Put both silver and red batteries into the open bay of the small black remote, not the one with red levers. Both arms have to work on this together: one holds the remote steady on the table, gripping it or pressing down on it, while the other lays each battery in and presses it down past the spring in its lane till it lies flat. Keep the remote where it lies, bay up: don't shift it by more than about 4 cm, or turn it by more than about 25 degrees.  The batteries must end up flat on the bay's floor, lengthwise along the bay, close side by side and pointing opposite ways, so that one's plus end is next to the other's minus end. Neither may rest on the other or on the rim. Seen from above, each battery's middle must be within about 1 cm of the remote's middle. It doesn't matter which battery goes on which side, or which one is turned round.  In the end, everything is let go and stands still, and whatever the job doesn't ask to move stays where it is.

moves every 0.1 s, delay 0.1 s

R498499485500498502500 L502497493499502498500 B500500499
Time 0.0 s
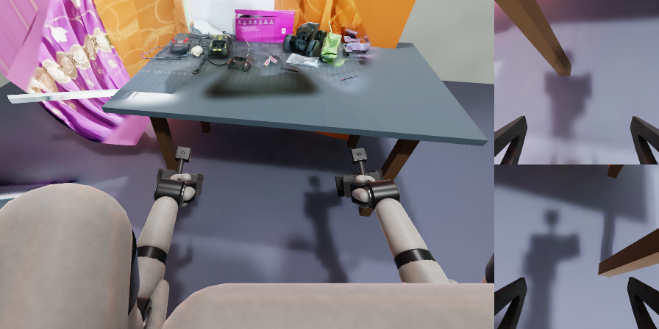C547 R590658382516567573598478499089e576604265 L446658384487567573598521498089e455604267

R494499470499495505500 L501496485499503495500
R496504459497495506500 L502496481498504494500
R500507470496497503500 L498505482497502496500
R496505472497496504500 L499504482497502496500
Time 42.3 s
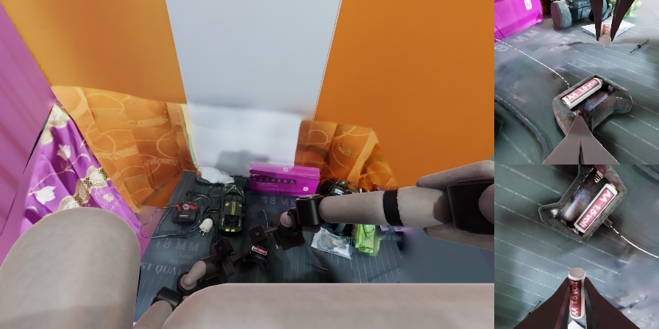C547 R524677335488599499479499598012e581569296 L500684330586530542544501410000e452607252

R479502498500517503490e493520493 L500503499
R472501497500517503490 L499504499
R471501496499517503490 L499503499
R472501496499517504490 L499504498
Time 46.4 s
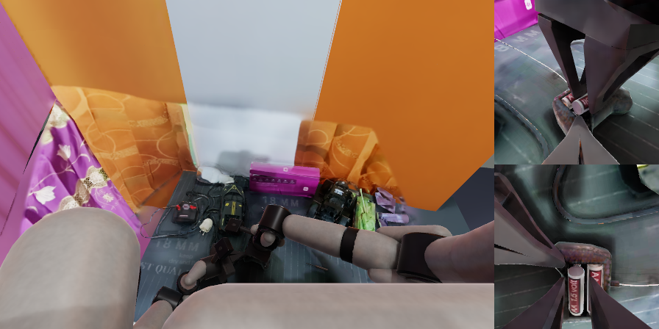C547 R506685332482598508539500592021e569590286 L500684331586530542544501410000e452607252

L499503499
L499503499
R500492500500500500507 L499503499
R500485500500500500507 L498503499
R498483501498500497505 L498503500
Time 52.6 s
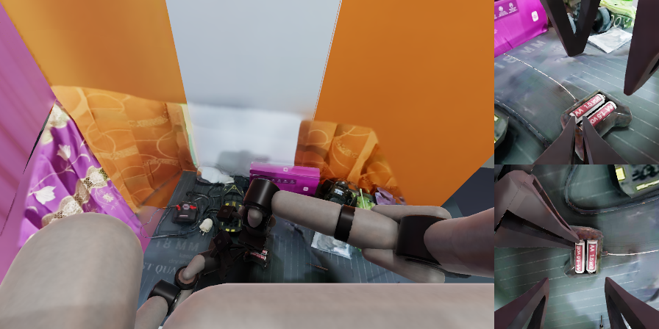C547 R505665331493600503539500592050e568585291 L499676331585530543545501411014e445604246

R502496502 L485492488499500500532
R502501501e501493505 L491494492499499500520
Re500492506 L493492496500499500507
R501500503 L492494496
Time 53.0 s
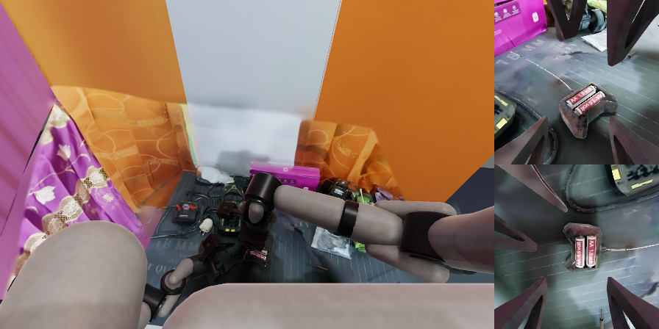C547 R505662331492600503540500592053e569584292 L493672327585531542544501410053e438600241

L493495496
R498501498 L494494496
R499501498 L493493497
L494495498
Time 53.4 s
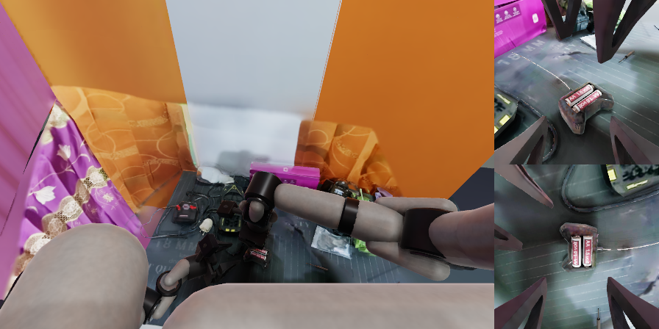C547 R505662332493600504539499592053e570583293 L492671326585531542544500410053e435599240

Re500494505 L496498499
Re500494504 L498499500
R501499503 L498498500
R500499502 L498498500
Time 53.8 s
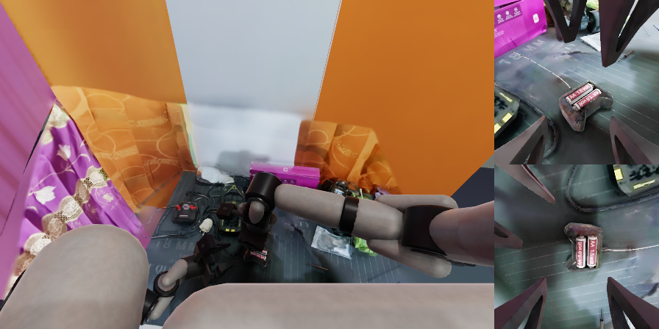C547 R505662331493600503539500592053e570582293 L491671325585531542544500410053e434598240

L498498500
hold
hold
hold
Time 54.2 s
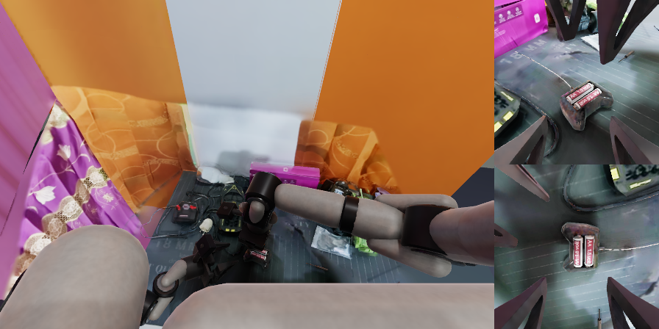C547 R506662331493600504539499592053e570582293 L490670325585531543545500411053e434598240

hold
hold
hold
hold
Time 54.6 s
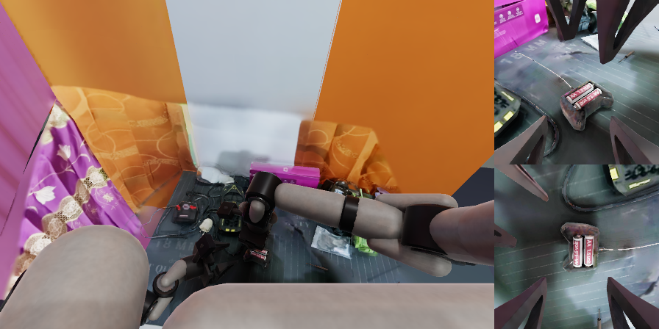C547 R506662331493600504539499592053e570582293 L490670325585531543545500411053e434598239

hold
hold
hold
hold
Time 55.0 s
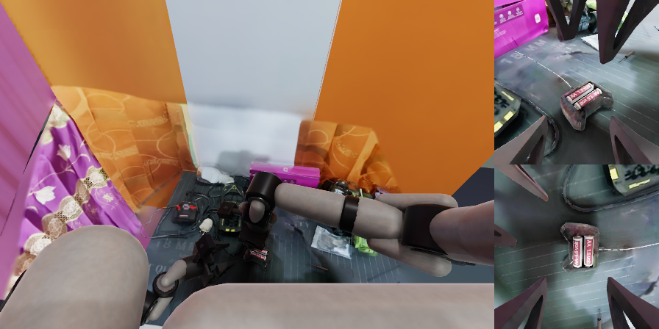C547 R506662331493600504539499592053e570582293 L490670325585531543545500411053e434598239

hold
hold
hold
hold
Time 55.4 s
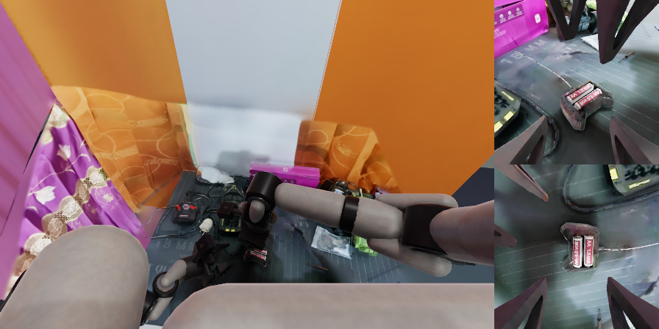C547 R506662331493600504539499592053e570582293 L490670325585531543545500411053e434598239

done
